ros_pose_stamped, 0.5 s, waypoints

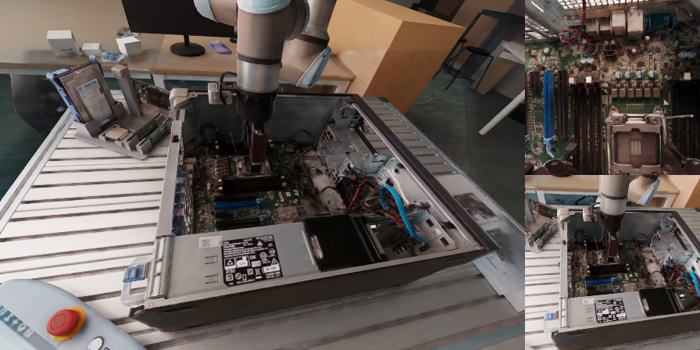R 351 -71 65, 13 0 -99, -99 3 -13, 87. Camera 693 -158 410, -63 23 -75, 20 97 13
pose: {position: {x: 0.3515, y: -0.0714, z: 0.0655}, orientation: {x: -0.696, y: 0.715, z: -0.046, w: 0.045}}
gripper: {position: 0.0868}

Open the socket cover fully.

pose: {position: {x: 0.3464, y: -0.0765, z: 0.0495}, orientation: {x: -0.692, y: 0.720, z: -0.035, w: 0.033}}
